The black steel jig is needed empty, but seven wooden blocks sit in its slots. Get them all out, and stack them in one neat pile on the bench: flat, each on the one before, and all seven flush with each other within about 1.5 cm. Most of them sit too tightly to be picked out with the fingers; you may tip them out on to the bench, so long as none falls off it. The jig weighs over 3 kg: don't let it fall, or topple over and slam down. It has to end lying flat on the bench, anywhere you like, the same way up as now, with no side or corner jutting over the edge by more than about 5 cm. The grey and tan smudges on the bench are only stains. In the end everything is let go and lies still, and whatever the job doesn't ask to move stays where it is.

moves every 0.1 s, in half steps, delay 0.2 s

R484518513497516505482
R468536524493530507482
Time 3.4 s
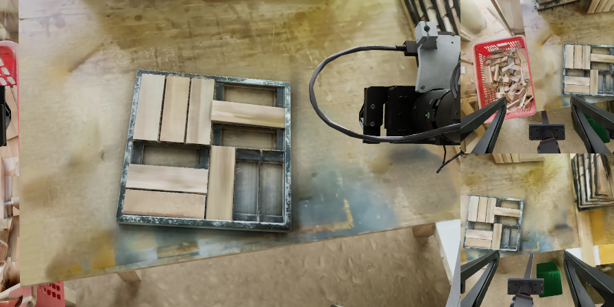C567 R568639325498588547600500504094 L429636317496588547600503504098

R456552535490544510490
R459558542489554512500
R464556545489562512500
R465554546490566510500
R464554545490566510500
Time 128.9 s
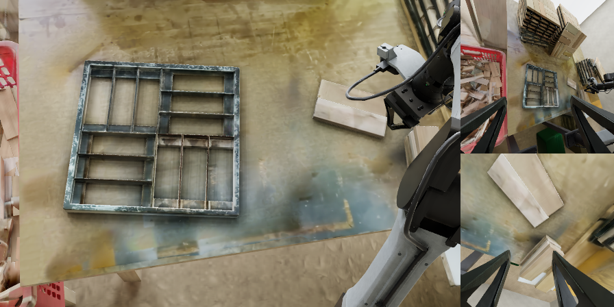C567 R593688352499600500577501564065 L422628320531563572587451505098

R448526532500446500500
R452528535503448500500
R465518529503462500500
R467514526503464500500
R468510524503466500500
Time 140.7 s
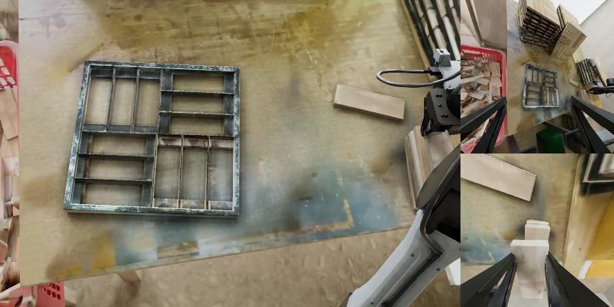C567 R611690345499600500600501507044 L422628320531563572587451505098

R506506499498506499490
R506506499
R506506499
R506506499
R506506499
R506506499
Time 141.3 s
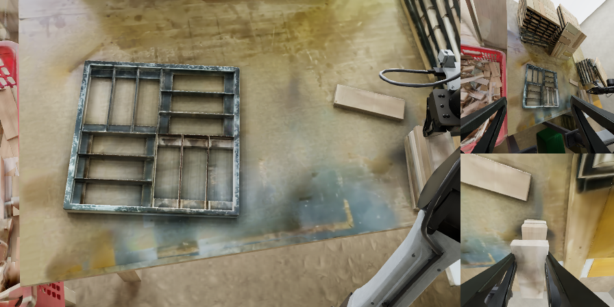C567 R611690345499600500600501504044 L422628320531563572587451505098

R506506499
R503506500
R503506500
R503506500
R500506500
R500506500
R500506500
R500506500
R500506500
R500504500
hold
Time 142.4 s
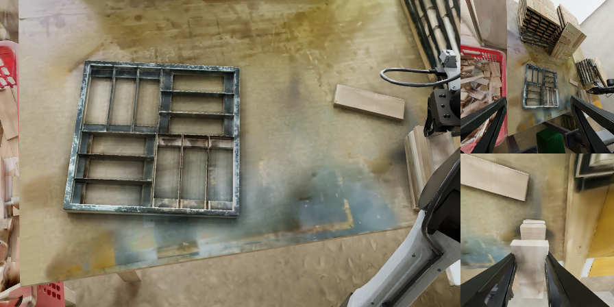C567 R612690345499600500600501502044 L422628320531563572587451505098

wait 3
R499510502
R499518504
R499524504
R497528500
R496522499
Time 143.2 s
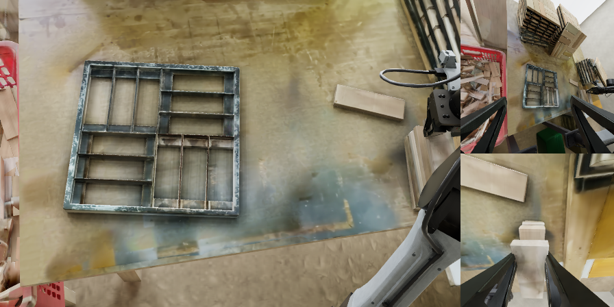C567 R612692345500600501600500502044 L422628320531563572587451505098

R497518500
R497518500
R496524499
R495524497
R496516499
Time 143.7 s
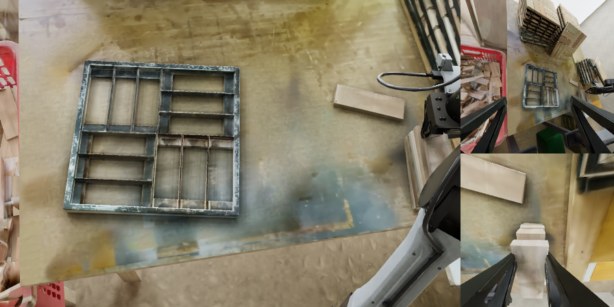C567 R612695346499600501600500502044 L422628320531563572587451505098

R496510499
R496506499
R497506498
R495506497499500502523
R495506497499500502523
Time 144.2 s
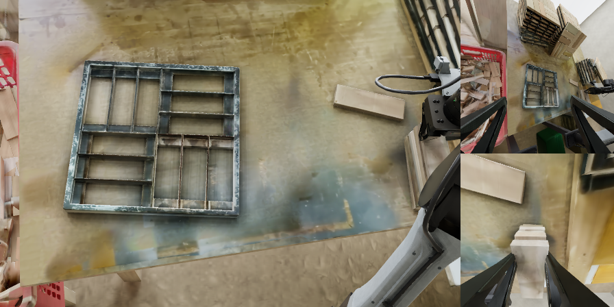C567 R612696346499600501600501502044 L422628320531563572587451505098

R497504498499500502521
hold
hold
hold
hold
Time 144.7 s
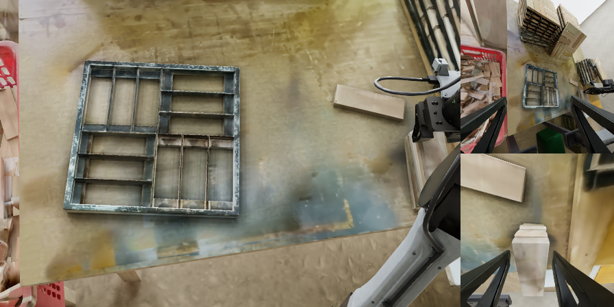C567 R612697345499600500600501502065 L422628320531563572587451505098

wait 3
R500454500
R499408502
R490406515501484498509
R473432518498468499509
R458474512492454501505
R449492518489444502500
R455494527492440501500
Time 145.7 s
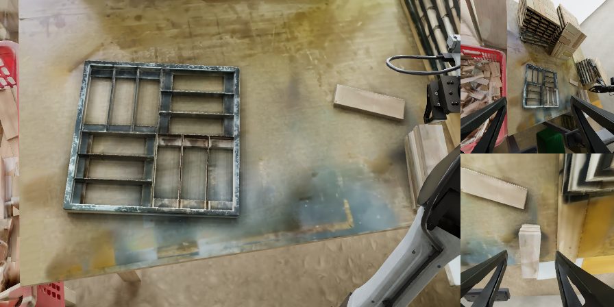C567 R611684350501600503599498511073 L422628320531563572587451505098

R461488531497438500500
R464488531500438497500
R463490528500438497500
R462492530502438497500
R464494534505438496500
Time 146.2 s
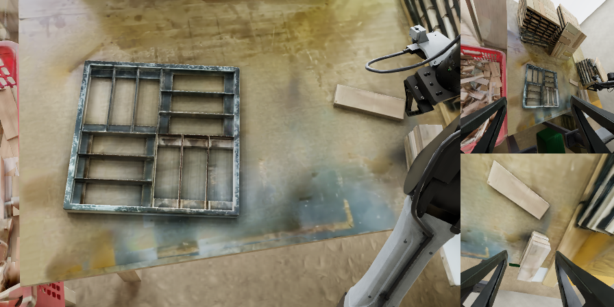C567 R603684357501600502588498548074 L422628320531563572587451505098

R463508535505438496500
R466520542505438496500
R465540544501438498500
R468552539498442499500
R475544532498454499500
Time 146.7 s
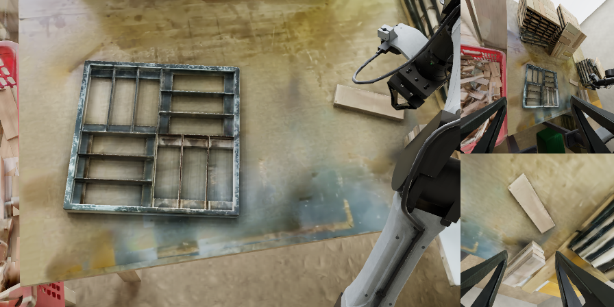C567 R596686363501600504569496573074 L422628320531563572587451505098

R478530531500458500500
R478520528503460500500
R478514528503462500500
R480508522503468500500
R482504522503470500500
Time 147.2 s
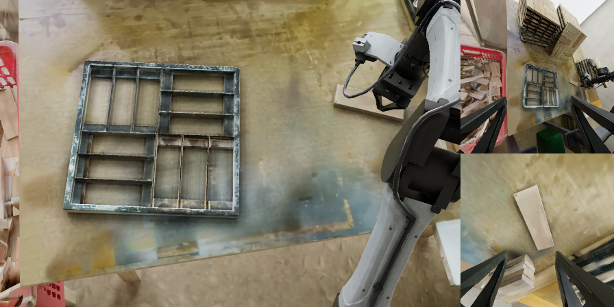C567 R592694367501600502549498587074 L422628320531563572587451505098

R483500520503472500500
R483498520504474501500
R482500519502474501500
R482500519502474501500
R481500516502476501500
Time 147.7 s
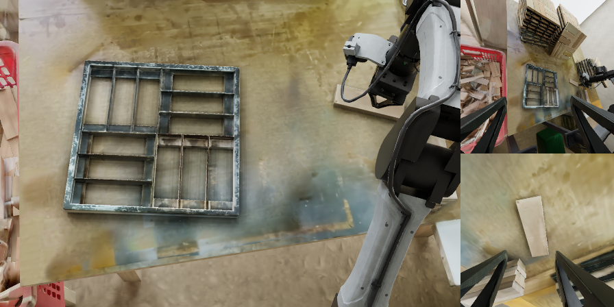C567 R589696370501600503537497593074 L422628320531563572587451505098

R484500506499482502500
R486496502499486502500
R490496500499490502500
R491496499498492503500
R490496498498492503500
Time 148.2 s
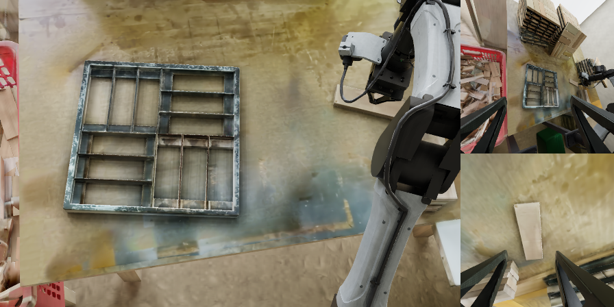C567 R588696373501600504530496595074 L422628320531563572587451505098

R490496498498494503500
R490498498
R491498499
R493500500
R496500499
